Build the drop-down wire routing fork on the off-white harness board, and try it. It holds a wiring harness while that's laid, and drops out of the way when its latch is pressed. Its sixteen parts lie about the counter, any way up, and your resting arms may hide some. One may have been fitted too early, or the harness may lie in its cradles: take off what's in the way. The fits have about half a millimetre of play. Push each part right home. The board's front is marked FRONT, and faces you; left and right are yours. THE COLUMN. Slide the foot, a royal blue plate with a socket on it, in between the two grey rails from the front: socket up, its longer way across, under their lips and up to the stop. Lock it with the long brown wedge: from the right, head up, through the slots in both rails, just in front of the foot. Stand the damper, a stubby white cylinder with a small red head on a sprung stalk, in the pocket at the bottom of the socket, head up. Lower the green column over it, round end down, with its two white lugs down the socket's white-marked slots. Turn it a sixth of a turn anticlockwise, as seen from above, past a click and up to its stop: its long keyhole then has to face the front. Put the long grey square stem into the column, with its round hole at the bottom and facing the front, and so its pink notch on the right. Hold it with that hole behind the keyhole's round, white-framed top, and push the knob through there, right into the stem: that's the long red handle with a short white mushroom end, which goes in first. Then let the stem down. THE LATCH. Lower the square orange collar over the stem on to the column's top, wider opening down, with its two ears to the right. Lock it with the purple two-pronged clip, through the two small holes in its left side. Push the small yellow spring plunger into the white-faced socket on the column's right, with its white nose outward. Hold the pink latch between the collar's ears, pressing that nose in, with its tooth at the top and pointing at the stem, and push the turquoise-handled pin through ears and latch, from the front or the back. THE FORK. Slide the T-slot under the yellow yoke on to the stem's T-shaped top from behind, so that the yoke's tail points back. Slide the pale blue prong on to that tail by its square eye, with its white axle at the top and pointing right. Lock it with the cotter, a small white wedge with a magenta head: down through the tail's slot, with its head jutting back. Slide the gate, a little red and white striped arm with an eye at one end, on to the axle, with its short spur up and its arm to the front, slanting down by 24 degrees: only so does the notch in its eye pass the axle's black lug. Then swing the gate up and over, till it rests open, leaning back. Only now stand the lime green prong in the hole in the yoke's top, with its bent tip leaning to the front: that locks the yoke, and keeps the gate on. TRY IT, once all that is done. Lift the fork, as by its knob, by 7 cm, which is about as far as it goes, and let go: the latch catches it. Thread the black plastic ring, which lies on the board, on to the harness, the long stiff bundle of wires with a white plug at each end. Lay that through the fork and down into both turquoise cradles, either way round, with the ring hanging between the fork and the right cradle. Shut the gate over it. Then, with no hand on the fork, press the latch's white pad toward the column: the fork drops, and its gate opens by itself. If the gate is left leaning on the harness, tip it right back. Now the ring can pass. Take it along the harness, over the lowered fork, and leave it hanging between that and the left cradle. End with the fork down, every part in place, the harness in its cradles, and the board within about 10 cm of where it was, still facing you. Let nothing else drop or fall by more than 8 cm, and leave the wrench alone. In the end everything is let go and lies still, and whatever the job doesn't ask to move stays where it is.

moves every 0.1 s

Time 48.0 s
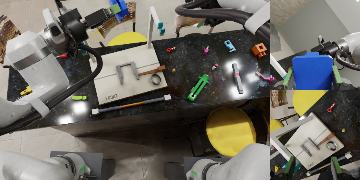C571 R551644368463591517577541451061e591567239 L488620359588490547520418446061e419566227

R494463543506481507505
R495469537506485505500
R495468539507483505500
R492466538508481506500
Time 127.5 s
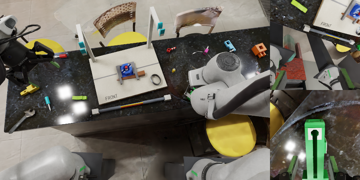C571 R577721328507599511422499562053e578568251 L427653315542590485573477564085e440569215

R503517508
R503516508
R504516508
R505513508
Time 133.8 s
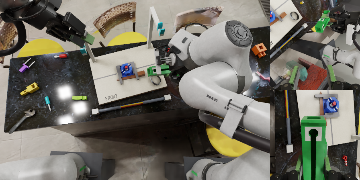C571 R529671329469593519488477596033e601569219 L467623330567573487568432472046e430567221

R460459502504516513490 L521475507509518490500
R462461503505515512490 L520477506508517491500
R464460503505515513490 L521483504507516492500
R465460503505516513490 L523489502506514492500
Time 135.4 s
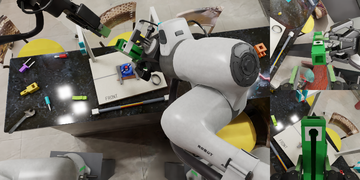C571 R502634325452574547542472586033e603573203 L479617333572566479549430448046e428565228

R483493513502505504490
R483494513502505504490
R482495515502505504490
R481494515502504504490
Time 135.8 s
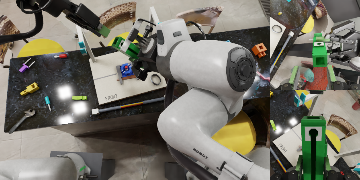C571 R500633325451572549546473585033e601573203 L479617333572566479549430448046e428565228

R482495515502503504490
R485495514502503503490
R487496513502502502490
R488496513
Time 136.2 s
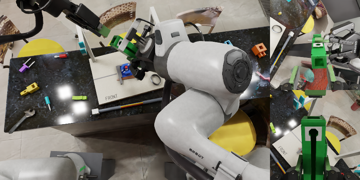C571 R498633326451571551547473584033e600572203 L479617333572566479549430448046e428565228

R488496512
R489496512
R490498511
R493500508
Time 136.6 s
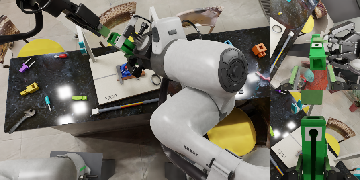C571 R496632328451570552549473583033e598571205 L479617333572566479549430448046e428565228

R496501505
R499500502
hold
R502499498
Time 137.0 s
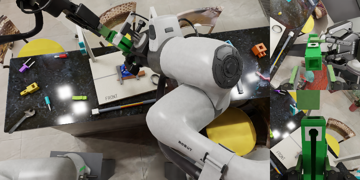C571 R495632329451570552549473583033e596570206 L479617333572566479549430448046e428565228

R502499498
R502499498
R502499498
R502499498
R502499498
R502500498
R502501498
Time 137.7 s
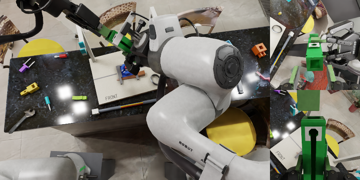C571 R495631329451569552549472583033e596570206 L479617333572566479549430448046e428565228

R502502498
R502502498
R502503498
R502502498
R501502499
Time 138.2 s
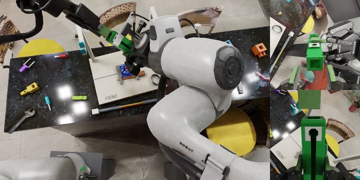C571 R495632329451570552549472583033e596571206 L479617333572566479549430448046e428565228

hold
L507504497
L512508495501499500500
L515510494
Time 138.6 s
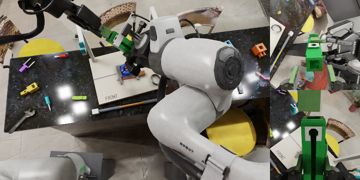C571 R495632329451570552549472583033e596571206 L480618332572566478549430448046e428565228

L516511495
L515510497502498500500
L513508498502497499500
L510505499502497499500
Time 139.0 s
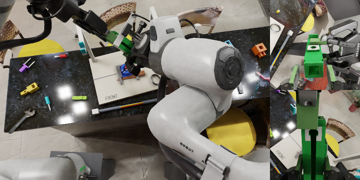C571 R495632329451570552549472583033e596571206 L483621331571567477549430448046e428566228

L509505499502497499500
L510505499502497499500
L511506499502497499500
L512506499502497499500
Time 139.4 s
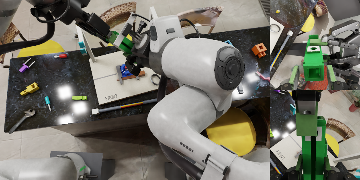C571 R496632329451570552549472583033e596571206 L485622330571567478549430448047e429566227

L510504500501497499500
L507503500501497499500
L506501501501497499500
L505500502502497499500
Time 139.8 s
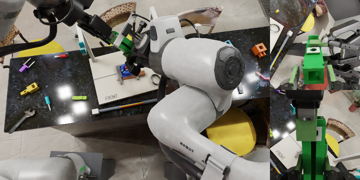C571 R496632329451570552549472583033e596571206 L486623330571567477549430448047e429566227

L505500502502497499500
L505500502502497499500
L504500500
L503500499
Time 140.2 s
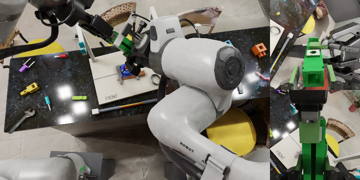C571 R496632329451570552549472583033e596571206 L487623330572567480550431448047e429566226

hold
hold
hold
hold
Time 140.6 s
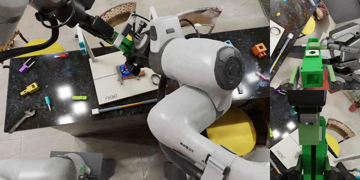C571 R495632329451570552549472583033e596571206 L487623330572567481550431448047e429566225

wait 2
L501501501
L502502500
L502502500
L501502500
L501502501499500500460
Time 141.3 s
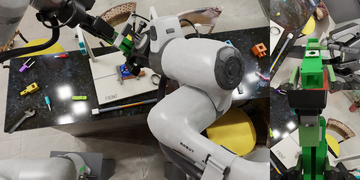C571 R495632329451570552549472583033e596571206 L487623330572567480550431448045e429566225

L500501501499500500460
L500501501500500500460
L500501501500501499465
L501501500500501499467
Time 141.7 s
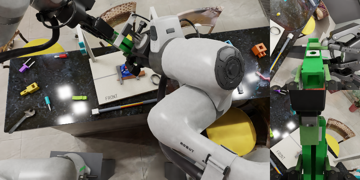C571 R496632329451570552549472583033e596571206 L487623330572567481551431448033e429566225

L500500500500501499467
L500500500500501499467
L500500500
L500500500
L500500500
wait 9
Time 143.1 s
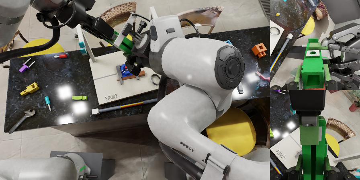C571 R496632329451570552549472583033e596571206 L487624330572566480550430448033e429566225

hold
hold
R499499499500500500514
R499499499500500500512
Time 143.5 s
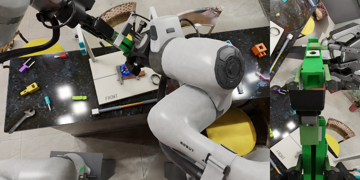C571 R495632329451570552548472583036e596571206 L487624330572566480549430448033e429566225

R499499499500500500512
R501501500499500500506
R503504500
R504505501
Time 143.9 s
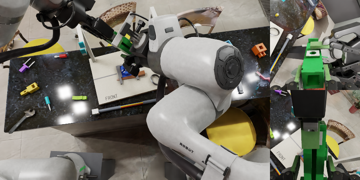C571 R494631329450569552548472583045e597571206 L487624330572566480548430447033e429566225

R504505501
R504504501
R504503501
R503503501
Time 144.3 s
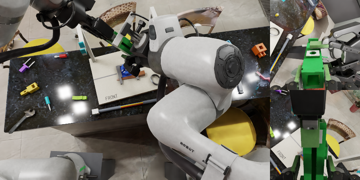C571 R495631329450570551548473583045e597571206 L487624330572566480549430447033e429566225

R502502501
R507494495
R512485488
R517477482
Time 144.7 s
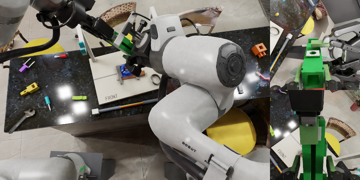C571 R496631328451571551548473584045e598571205 L487624330572566480549430448033e429566225

R520470478
R516475482
R511484487
R507493492
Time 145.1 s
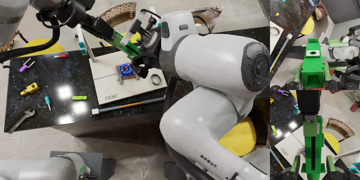C571 R500624324450570551548474584045e602575198 L487623330572566480549430448033e429566225

R504500496
R503502497
R503501498
R503500498
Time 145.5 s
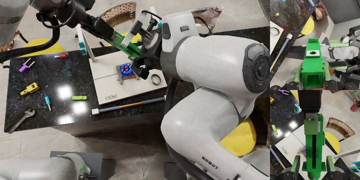C571 R500624323450570551548474584045e602575198 L487623330572566480549430448033e429566225

R502498498
R502498498
R501499499
hold
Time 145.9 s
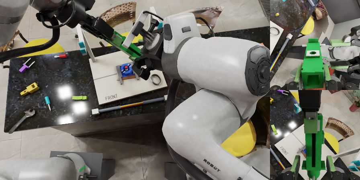C571 R501624323450570551548473583045e603576197 L487623330572566480549430448033e429566225

hold
hold
hold
hold
R514501498497502500500 L496501504502504502490
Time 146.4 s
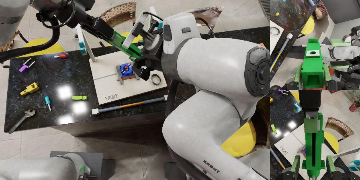C571 R501624323451570551549473583045e603576196 L487624330572566480550431448033e429566225

R529501495494504500500 L492501507505509503490
R535500493492504500500 L490501509506511503490
R540506495490505501500 L494505510507514502490
R541513498489506502500 L496510510507516502490
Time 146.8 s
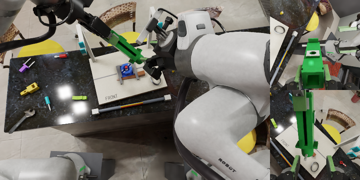C571 R511625322454575548553479582045e604579192 L484624332567571478548436440033e429566228

R542521501487506502500 L499514510507518502490
R530517502490504501500 L501511507505514501490
R528519503490504501500 L503512508506514501490
R529521505490504501500 L502514508507516501490
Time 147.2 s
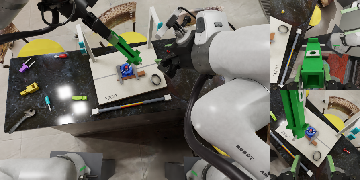C571 R522631323457580543558489580045e605580190 L484628334562574474542442430033e429565233

R534525507489505500500 L502517508508517502490
R537527509489506500500 L503519509508518502490
R537528510489506499500 L503519510509518502490
R537529511488506499500 L504520512509518502490
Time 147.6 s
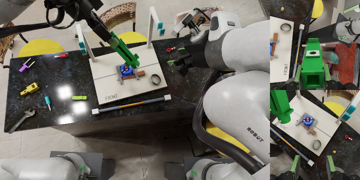C571 R533639325461584537565497576045e603579190 L484632335554579470531448420033e429565238

R527522510491504500500 L503515511507514501490
R527522511491504499500 L504516512508513502490
R529523511491504499500 L503517513509514502490
R535526512489504499500 L504519513510515502490
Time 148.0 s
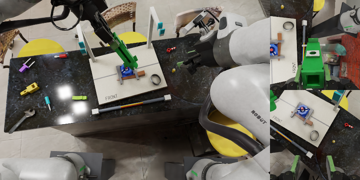C571 R543647326464588531570503571045e601577193 L484636337548582469522455414033e429565241

R528520512491503499500 L504516511508513501490
R529520513491503499500 L504517512508513501490
R530520514491503498500 L503519513508514502490
R535523516490504498500 L503521514509516502490
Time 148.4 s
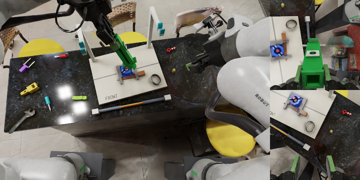C571 R552654328467591525575509566045e599575196 L484641338541586469513461409033e430566244

R528518515492503498500 L504518512507513501490
R530519515492503498500 L504518512507513501490
R532521515492503498500 L504519512508514502490
R537524516491504498500 L503521513509516502490
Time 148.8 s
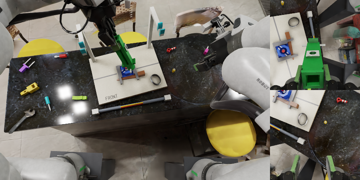C571 R561661330471594520580512559045e596572202 L485645341535589470502467406033e431566247

R530519515492502498500 L504518511508513501490
R531520516492503498500 L504518511508514501490
R533522516491503497500 L503519511508515502490
R538525517491504497500 L503521511509516503490
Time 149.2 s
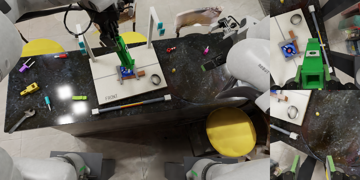C571 R571667332474596514584515553045e593569209 L485649343528592472491474404033e432566249

R531520515492503497500 L503518510507513502490
R532521516492503497500 L504518510507514501490
R534523516492504497500 L503520510508515501490
R539526517491505496500 L502522511509517502490
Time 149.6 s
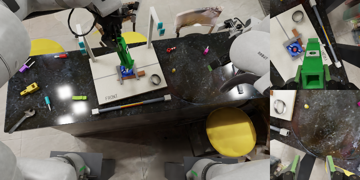C571 R580674334478597508587516546045e591567217 L486653345522594475480480404033e432567251

R532521515492503497500 L502519508507513502490
R533522516492504496500 L502520507507514502490
R535523516491504496500 L502521507508515502490
R540526517490506495500 L501523508509517502490
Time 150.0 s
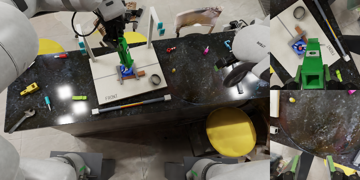C571 R589681336481598502591516539045e588566227 L486657348517596479469485406033e433567252

R533521515492505496500 L501520505507513502490
R535523516492505495500 L501521505507514502490
R536524516491506495500 L500521506507515502490
R540527517491507494500 L500523507508517503490
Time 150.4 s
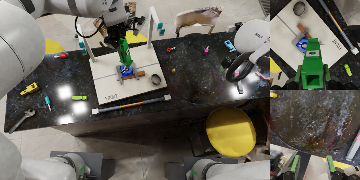C571 R599688339486599496594515532045e586566238 L487661350511598484458490410033e434567253

R533522516492506495500 L501520505507514502490
R534523516492506495500 L501520504507513502490
R535524516492507494500 L500520504507513502490
R539527517491508494500 L500521504507514502490
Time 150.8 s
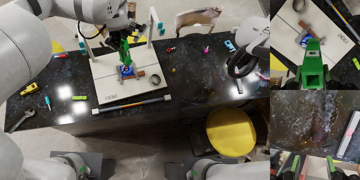C571 R609694341490599490596512524045e584568249 L487665352507599489448494415033e435568253

R532522516492507495500 L500518502505512502490
R532525516492508494500 L500518502505512502490
R533527517492509494500 L499519503506512502490
R536531517491510493500 L499520503506513502490
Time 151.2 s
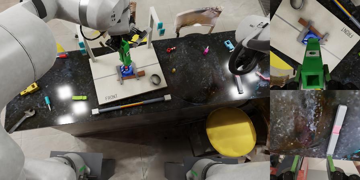C571 R618701342496598483599507516045e583572260 L487669353504600494440497420033e435568254

R529526515493507495500 L499518501505511501490
R525529514494506496500 L500519501504510501490
R521529512495505496500 L499520501504508501490
R518528511496505497500 L499520501503508501490
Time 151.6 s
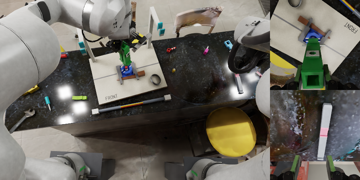C571 R625709343499597476600503509045e582577271 L487673354502600497435499424033e435568254

R517526510497504497500e500519530 L499520500503507501490
R515522511499504498500e501517525 L499518500502506500490
R512518512500503498500 L500515500502506500490
R508513513 L499515500502505500490
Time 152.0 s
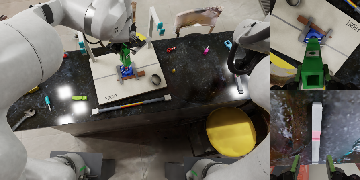C571 R629715342501596473600501506045e582580276 L488676354501600498433500426033e436568255

R504509514 L499516499502504500490
R501506514 L499517498501504500490
R500505514 L499517498501504500490
R500505513 L499517499501504500490
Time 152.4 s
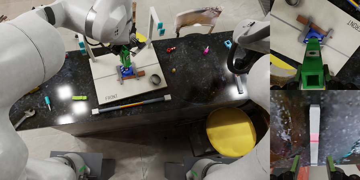C571 R630716344501596473600500505045e582581277 L487679354501600499432500426033e436568256

R501505510 L499516499501503500490
R501504507 L499513499501503500490
R501503503 L499510498501503500490
L499508498501503500490
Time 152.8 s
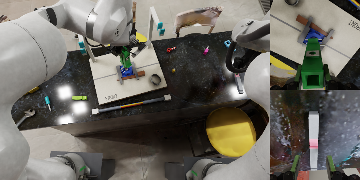C571 R630717346501597474600500505045e581582279 L487680355501600499432500426033e436569257

L499507498501503500490
L499507498501503500490
L499507498501503500490
L499506498
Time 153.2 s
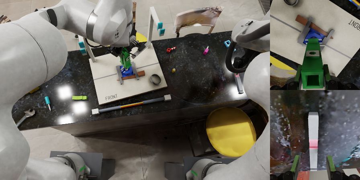C571 R630717346502597474600500505045e581583279 L487681354501600499431500427033e436569257

L499504499
hold
hold
hold
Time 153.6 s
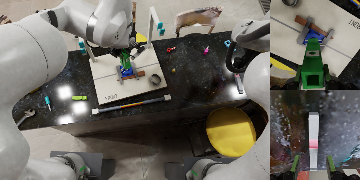C571 R630717346501597474600500505045e581583279 L487682354501600499430500428033e436569257

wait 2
R500509496 L500500500
R500518493 L500501500
R501519493
R501524491
R500524492 L500502500
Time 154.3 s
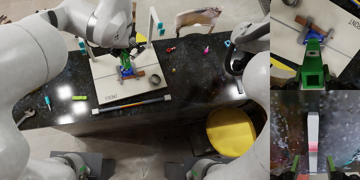C571 R630721345501597475600500505045e581584281 L487682354501600500430500428033e436569257

R500523493 L500502500
R500519494
R500516495 L500502500
R500514496 L500502500
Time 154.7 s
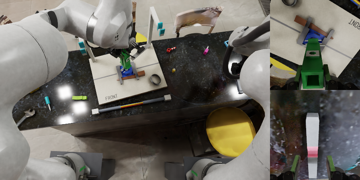C571 R631726343501597475600500505045e581585283 L487683354501600500430500428033e436569257

R499513496 L500502500
R499511497 L500502501
R499509497 L500502501
R499507498 L500502501
